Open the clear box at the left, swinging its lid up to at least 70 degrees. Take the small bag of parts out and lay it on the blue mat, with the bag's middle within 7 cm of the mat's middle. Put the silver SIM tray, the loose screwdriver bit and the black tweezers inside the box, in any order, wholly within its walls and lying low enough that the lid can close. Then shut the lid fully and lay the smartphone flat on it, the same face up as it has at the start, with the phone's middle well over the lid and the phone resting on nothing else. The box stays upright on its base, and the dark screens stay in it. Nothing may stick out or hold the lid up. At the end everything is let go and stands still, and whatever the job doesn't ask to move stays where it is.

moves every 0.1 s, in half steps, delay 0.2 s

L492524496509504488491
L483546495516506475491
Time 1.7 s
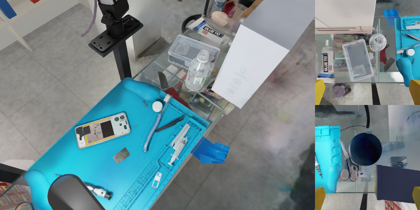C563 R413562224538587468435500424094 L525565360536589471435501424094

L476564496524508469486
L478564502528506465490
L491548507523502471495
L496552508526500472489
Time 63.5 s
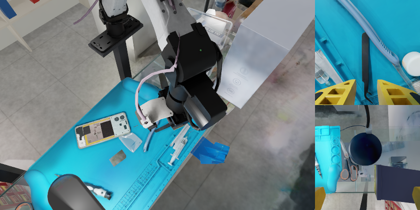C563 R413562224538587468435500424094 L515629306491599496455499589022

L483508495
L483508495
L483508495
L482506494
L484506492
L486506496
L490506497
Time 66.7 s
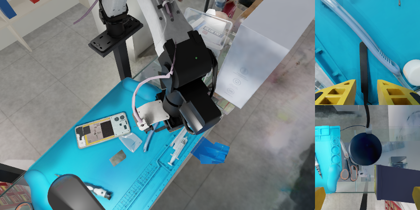C563 R413562224538587468435500424094 L513632305489599497458498591022

L523522513
L519522511
L513522510
L512520509
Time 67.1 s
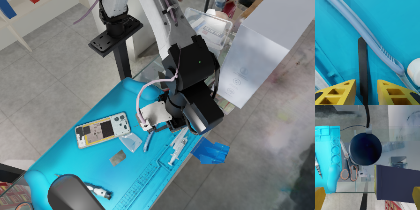C563 R413562224538587468435500424094 L514635306489599497458498591022

L512514509
L513516510
L513518510
L513520510
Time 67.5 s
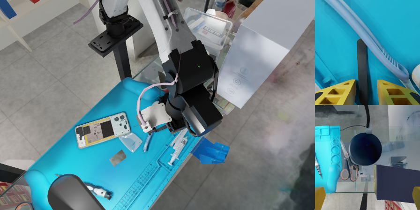C563 R413562224538587468435500424094 L514637306489599497458498591022

L513522510
L511524511
L511524511
L510524513
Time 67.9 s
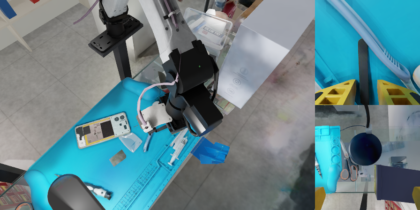C563 R413562224538587468435500424094 L514637306488599496458498591022

L510526513503498500495
L511526514503498500495
L511526514503498500494
L510526515504498499494
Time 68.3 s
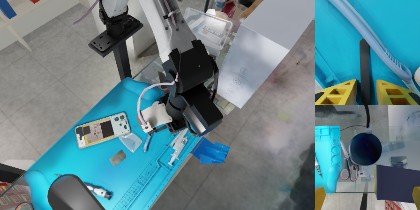C563 R413562224538587468435500424094 L515637305489599495458500591018

L508526517506496501494
L509526518506496501495
L510526515506496501495
L508526517506496501495
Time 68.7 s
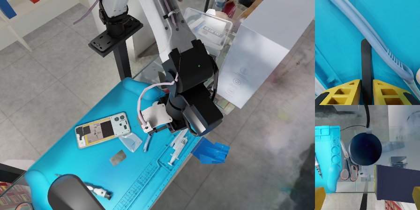C563 R413562224538587468435500424094 L515637305489599495458500591012

L510526515506496501495
L510526515506496501495
L510508515503482500495
L511490514502466499507
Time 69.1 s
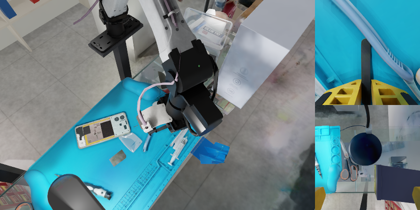C563 R413562224538587468435500424094 L515637305489599495458500591009

L518474506498466497500
L523456497495474497500
L526430495488480491500
L530404487482484486500
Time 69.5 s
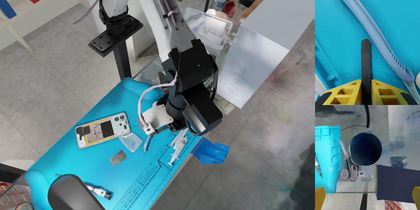C563 R413562224538587468435500424094 L514637305489599495450499586009

L530376487479470486500
L529358492482456486500
L520380515487446490500
L511408540491442492500
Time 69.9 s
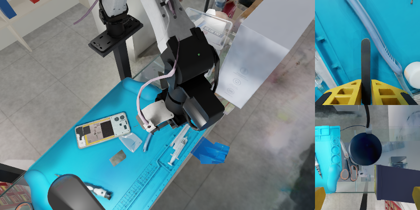C563 R413562224538587468435500424094 L514627306490599493442500581009

L504428563493440495500
L500442581495438497500
L498450588496438495500
L495452588495438494500
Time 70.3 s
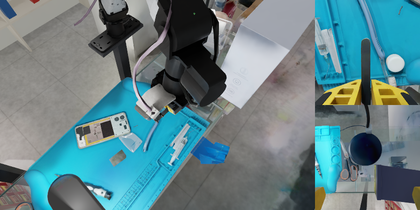C563 R413562224538587468435500424094 L512618312493599489426502567009

L502460564495452494500
L504464566497454492500
L500470574498452494500
L500472571499456493500
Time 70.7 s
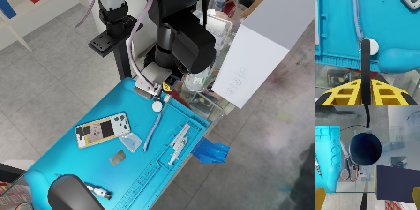C563 R413562224538587468435500424094 L508614324494599487412501547009

L501468573498452491500
L499470582499448493500
L503474569501456494500
L506474569499454493500
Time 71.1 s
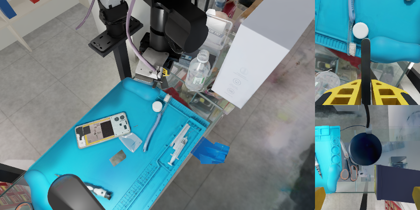C563 R413562224538587468435500424094 L504611336496599487404500527009

L507478573499450493500
L508478588501444494500
L514476586499440493500
L525482580499440493500
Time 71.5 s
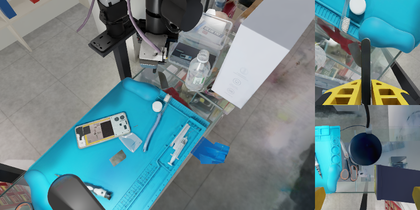C563 R413562224538587468435500424094 L503609346498599487400499508009

L529488576501440494500
L546494565501440494500
L559496555503442495500
L575498543502444493500
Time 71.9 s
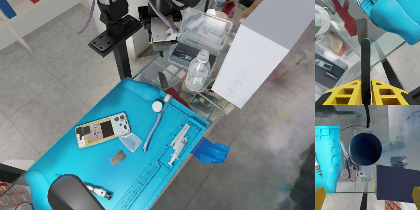C563 R413562224538587468435500424094 L506607358502599486403498476009

L590498534501444492500
L574490523500458490500
L579490519500458487500
L589494519500456487500
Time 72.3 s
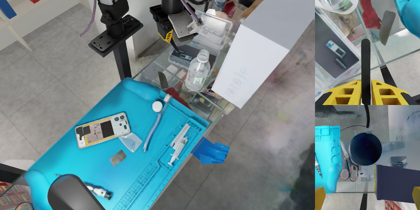C563 R413562224538587468435500424094 L514610363502599488411496455009

L579494519501462489500
L574502520503458490500
L580508518501452489500
L571528523504460492500
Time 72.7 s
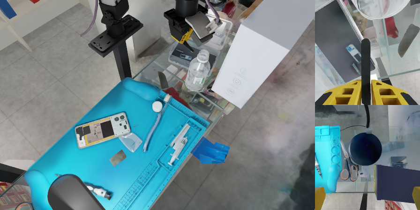C563 R413562224538587468435500424094 L523613364504599488420496440009

L548538526505472496500
L530540525505484496500
L517532525506488498500
L507532525507490499500
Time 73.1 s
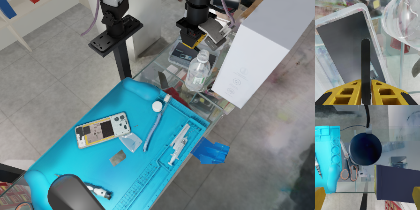C563 R413562224538587468435500424094 L532620364507599488430496429009

L510528523506492495500
L510526523506492495500
L507522522508492497500
L509518521508492497500
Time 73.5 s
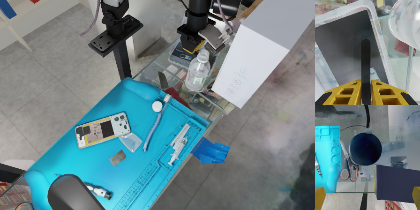C563 R413562224538587468435500424094 L531626365506599488430496428009

L509516521506492495500
L509516521506492495500
L509516521505492496500
L509514521506492498500
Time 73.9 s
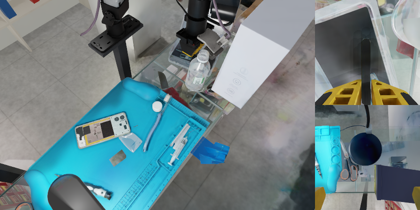C563 R413562224538587468435500424094 L531629365506599489430496428009

L509508521508492497500
L509502521506492495500
L510500520506492495500
L510500520506492495500
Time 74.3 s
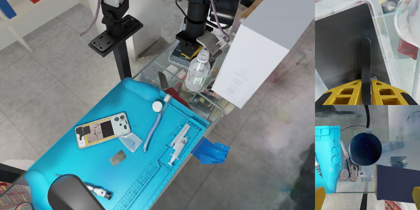C563 R413562224538587468435500424094 L531631365505599489431496428009

L510500520506492495500
L510500520506492495500
L510500520506492495500
L510500520506492495500
L508500519505492496500
L505500516505494496500
L504500515505496496500
L503500513505496496500
L503500513
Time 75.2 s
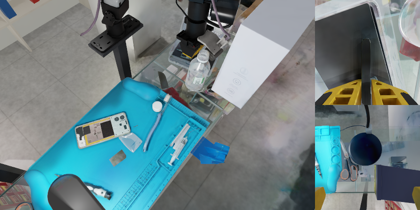C563 R413562224538587468435500424094 L532631366507599490432497427009

L503494513
L503488513
L506488513
L510488513
L513490513
L514494512
L513498510
L512502509
L512502509
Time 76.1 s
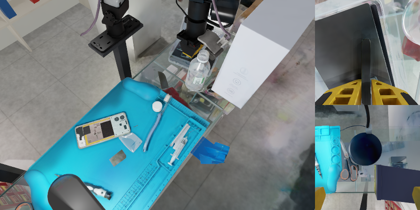C563 R413562224538587468435500424094 L532631366506599490433497426009

L510502510
L509502508
L507502509
L507502509
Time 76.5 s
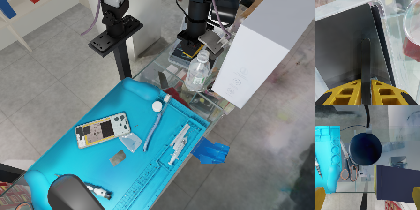C563 R413562224538587468435500424094 L533631366507599490433497426009

L507502509
L507502509
L507502509
L506502508
L505502506
L505502506
L505502506
L505486506
L505474506
L505466506502506499500
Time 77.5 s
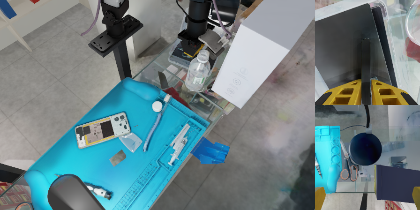C563 R413562224538587468435500424094 L533631367508599490433498426009

L512458499499512496500
L519460492497520492500
L520468490495522491500
L518480491495518491500
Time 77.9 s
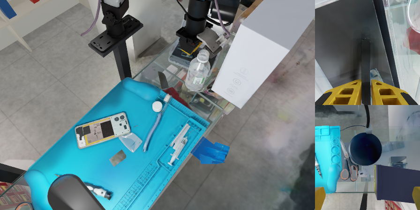C563 R413562224538587468435500424094 L531630369503600493432497427009

L517486492495512491500
L517492492497508492500
L511494494498504494500
L508500497
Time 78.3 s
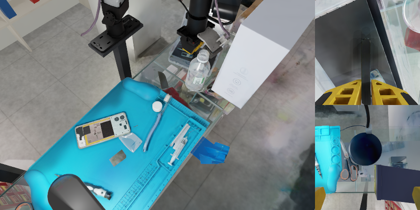C563 R413562224538587468435500424094 L532629368505600492427498432009

L505506496
L500510497
L496506498
L496502498
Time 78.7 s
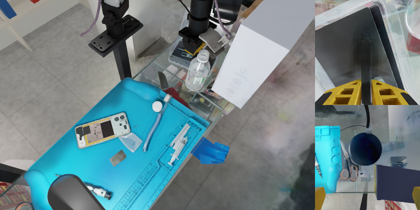C563 R413562224538587468435500424094 L534630368507599491427499432009

L498498497
L498498497
L496498498
L496498498
L499496498
L499496498
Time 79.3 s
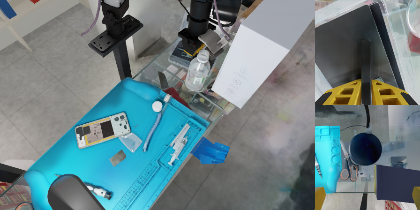C563 R413562224538587468435500424094 L534631368507599491427499432009

L500496497
L499496498
L500496497
L499496498
L499496498
L499496498
L500496497
L499496498
L499496498
L499496498
L499496498
L499496498
L499496498
L502496499
L502496499
L502496499
L502496499
L502496499499500498514
L502496499499500498513
L502496499499500498508
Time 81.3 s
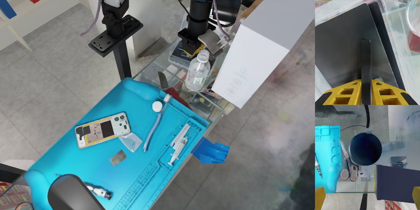C563 R413562224538587468435500424094 L533631368506599491426499433014

L502496499
L508456497498500494500
L515414493494500489500
L514374499491484482515
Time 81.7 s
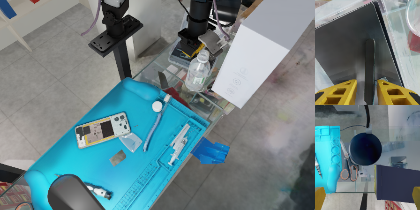C563 R413562224538587468435500424094 L533631368506599492426499433021

L518350501486470473515
L505352516485456474522
L499362528484448477516
L504400550486450483522
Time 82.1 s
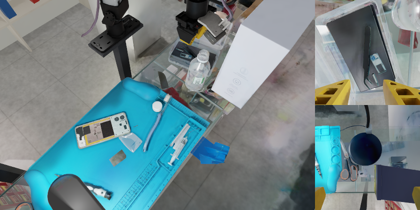C563 R413562224538587468435500424094 L531614369511599490430501429039

L509432567487454487515
L509458567491462492508
L519486559493478498500
L529506556494490499500
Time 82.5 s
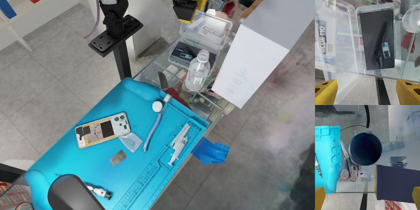C563 R413562224538587468435500424094 L530601379522597489450502414065

L527514545
L521540524496504501500
L512560506496506501500
L492562483495504504500
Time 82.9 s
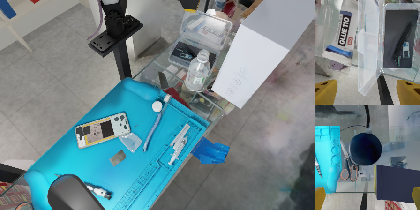C563 R413562224538587468435500424094 L533601389525596491458502409065

L478550466494504505500
L474522447493498501495
L471496431491494495495
L473482427489484486494
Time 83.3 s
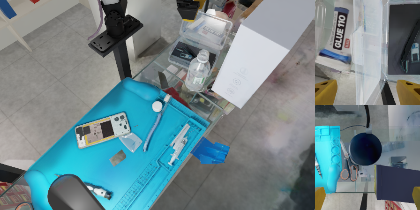C563 R413562224538587468435500424094 L532610388524597490456502410065

L473482427489474483494
L471500431487464480494
L473514437484456477494
L473538450487454480494
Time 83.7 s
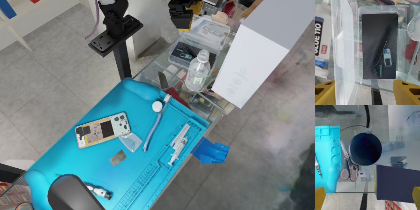C563 R413562224538587468435500424094 L528608373535592485458501409056

L476552463492454486494
L484544482497462492494
L489540493500470497494
L496536495500478497494
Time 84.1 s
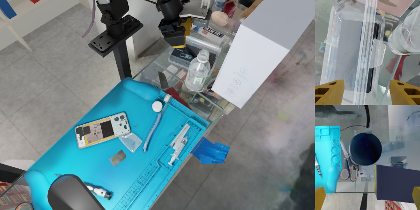C563 R413562224538587468435500424094 L524614364546588485470499405048

L496532495502486499494
L493534498504490502494
L496530495503492500494
L496530495503494500495
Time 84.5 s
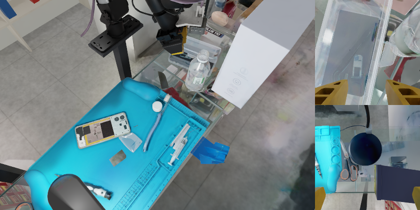C563 R413562224538587468435500424094 L522620362549586488478499402039

L496526498504494502500
L494524499502496503500
L497522500
L497524500
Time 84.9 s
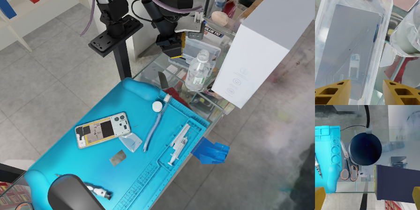C563 R413562224538587468435500424094 L522623362549586489479499402035

L497520500
L496516501
L494514499
L494510499
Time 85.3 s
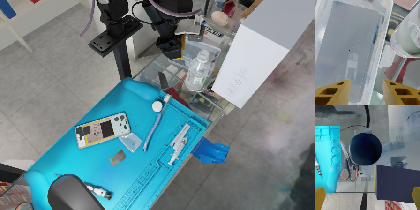C563 R413562224538587468435500424094 L522625362549586489480499402035

L496506501
L496506501
L496506501
L494506499
L494506499
L496506501
L496506501
L496506501
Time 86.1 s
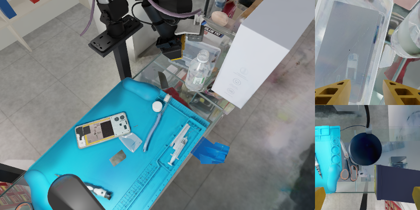C563 R413562224538587468435500424094 L522625362550586489480499402035

L496506501
L496506501
L497506500
L497506500
L497506500
L497504500
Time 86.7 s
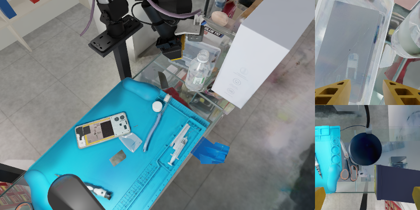C563 R413562224538587468435500424094 L522625362550586490480499402035

L497506500
L502464496497498500500
L505422491495496497500
L492402468492488503500
L487386439487480506500
L476416425485476507511
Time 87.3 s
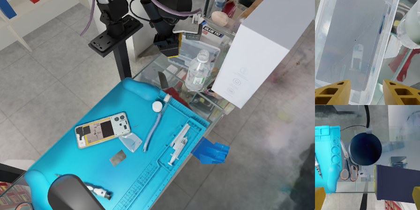C563 R413562224538587468435500424094 L519622363544590494481503402034

L469454425487474506511
L460476430487472506506
L475478446488476501500
L478478443487476500508
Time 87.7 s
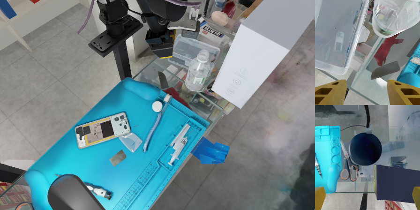C563 R413562224538587468435500424094 L511613353536593496487501401044

L469482438488476501508
L459486428488476504500
L473484443487478503500
L471484441487478503509
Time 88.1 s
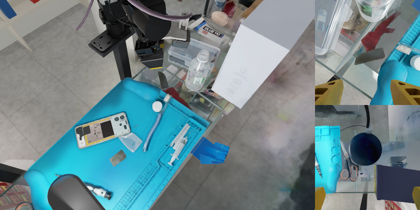C563 R413562224538587468435500424094 L503613345531595499495501400052

L461486434488480507509
L449490423487480510500
L462490438486482508500
L458490437487480510508
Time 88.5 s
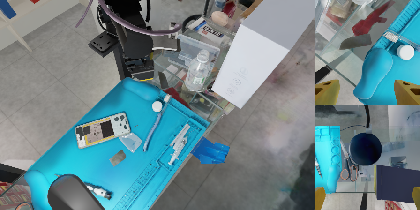C563 R413562224538587468435500424094 L496614337528596501502500400060

L451490432489480511508
L440492420488480514500
L453492437487484513500
L453492437487482513508
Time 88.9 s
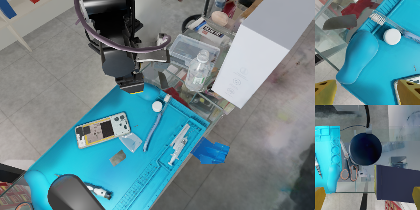C563 R413562224538587468435500424094 L489614328524597502510500400067

L447492432488482514508
L435494421490482516500
L450494440491484515500
L449494438490484516509
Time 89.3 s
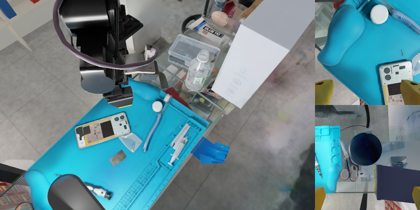C563 R413562224538587468435500424094 L479615318517598502518499402074

L445494434490482516509
L434498422489482519500
L446498441492484516500
L449504441492484516507
